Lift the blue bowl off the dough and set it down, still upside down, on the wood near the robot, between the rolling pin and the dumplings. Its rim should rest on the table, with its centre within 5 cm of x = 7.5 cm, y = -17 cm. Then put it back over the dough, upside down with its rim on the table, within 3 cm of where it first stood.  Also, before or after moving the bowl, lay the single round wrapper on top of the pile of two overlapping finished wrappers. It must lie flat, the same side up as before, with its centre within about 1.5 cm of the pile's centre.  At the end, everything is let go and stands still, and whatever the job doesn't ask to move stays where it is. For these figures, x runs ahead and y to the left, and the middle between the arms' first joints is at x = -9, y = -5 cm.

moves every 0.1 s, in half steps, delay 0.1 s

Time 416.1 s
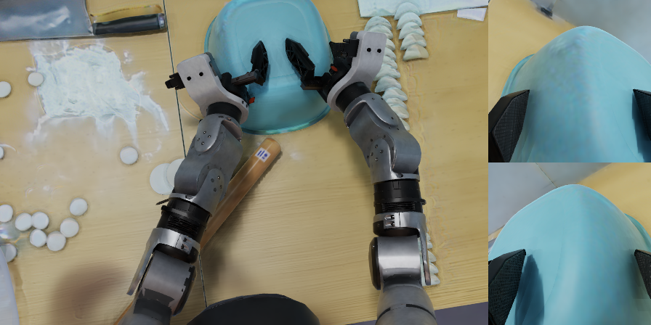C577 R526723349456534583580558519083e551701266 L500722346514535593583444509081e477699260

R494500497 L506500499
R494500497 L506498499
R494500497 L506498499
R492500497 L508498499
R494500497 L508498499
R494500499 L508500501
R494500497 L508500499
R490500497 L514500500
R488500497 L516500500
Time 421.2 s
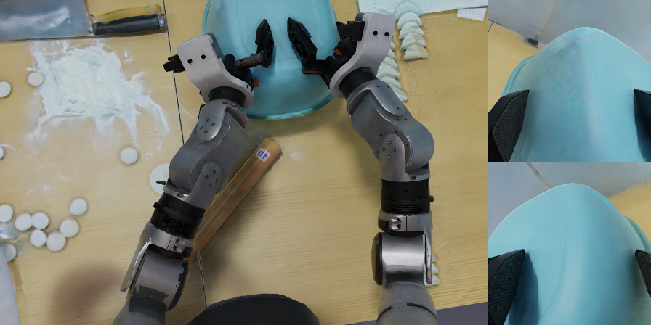C577 R526706349460531586582554519084e552700267 L500704346511531594584447507082e475697261

R475474493503492506500 L525474497503510494500
R475482493501490508500 L525480497503508494500
R475484493503490508500 L525484497503508494500
R473486493503490508500 L525484497503508494500
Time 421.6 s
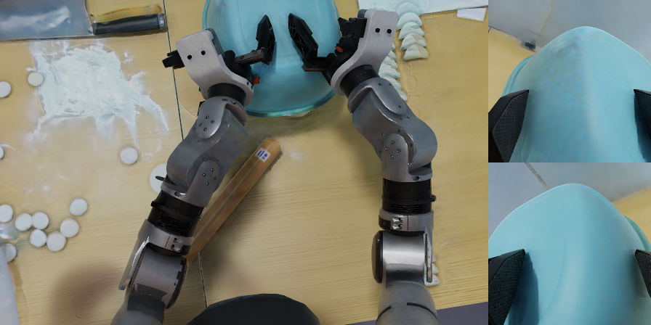C577 R526703349460530587582554519084e552700267 L500702346512531594585447506082e475697262

R473486493503490508500 L527484497503508494500
R473486493503490508500 L525486497503508494500
R473488493501490508500 L525486497503508494500
R473486493501490508500 L527486497503508494500
R473486493503490508500 L525486497503508494500
R473486493503490508500 L527486497503508494500
R475486493503490508500 L527486497503508494500
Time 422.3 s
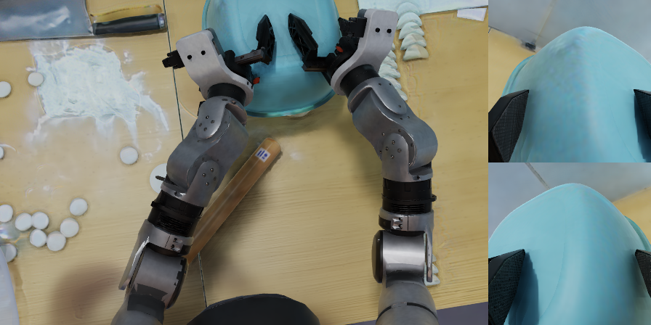C577 R526703349460530587582554519084e552700267 L500702346512530594585447506082e474697262

R473488493503490508500 L527486497503508494500
R475488487503492508500 L527486491503510494500
R476486481503492508500 L528486485503512494500
R476486467503492508500 L532486472500518496500
R477490455501492508500 L535490460500522496500
R479488439503494508500 L541488446500528496500
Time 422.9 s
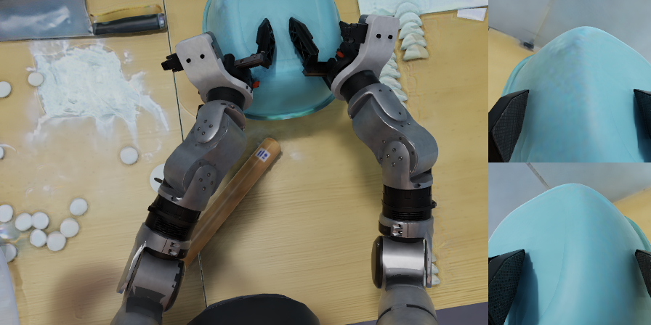C577 R526703346461529587582554518084e552702265 L501701344514530594585447504082e473698260

R482484429503496506500 L544486437500532496500
R481482421505496507500 L547482427500536496500
R479480419505494507500 L550482421498538496500
R480482417505494507500 L550484419498538496500
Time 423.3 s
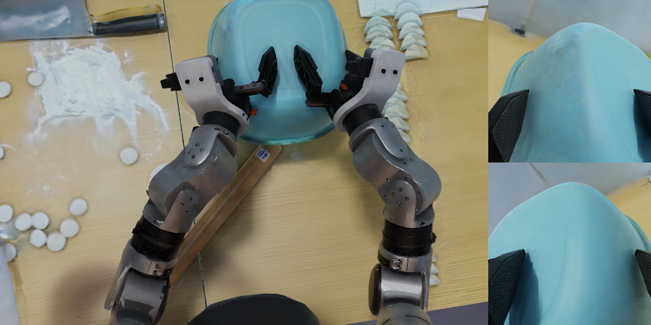C577 R528703335466529589583554514084e552707256 L503701334525532591585448495082e469703256

R480484415505492507500 L552484418498540496500
R478486413505492507500 L550486415497542494500
R476486413503490506500 L549488411495544493500
R474486412503490506500 L545488409495544493500
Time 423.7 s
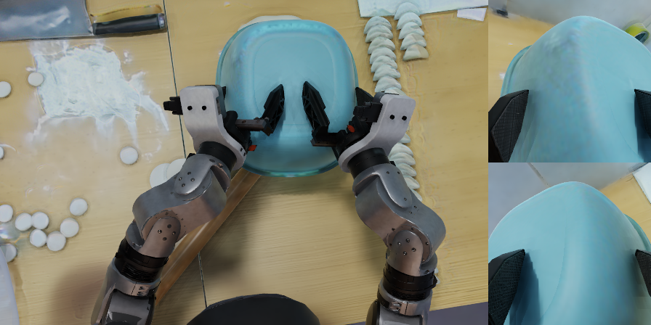C577 R531702322471528592584554510084e552712245 L506701322538535585585451483083e464706251

R474488410503488506500 L543488406495544493500
R474488410503488506500 L543490406493544493500
R474490410503488506500 L541492406493544493500
R474492412503488506500 L539494406491542491500
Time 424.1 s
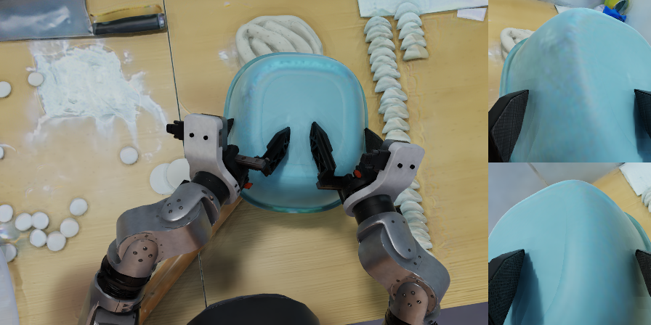C577 R534703308476529593584554505085e554711232 L508701310551540576582452470083e459707248

R474494414505488507500 L537496408491542491500
R472496416503490510500 L535498409491538491500
R476498415500496520500e638354526 L535496411493536489500
R488498414499502524500 L539496408491538487500
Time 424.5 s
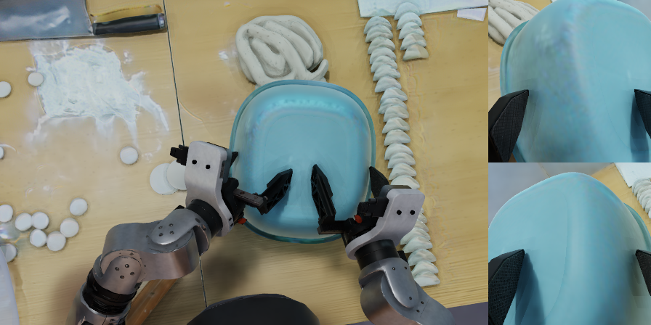C577 R534705295476530592587548507085e578694220 L509704298559546566580454461083e455707244

R492492416504502519500 L542496404491540487500
R491486422509498509500 L540502404489540489500
R491486426510494503500 L538506404487538488500
R492490435512494501500 L535512408485536490500
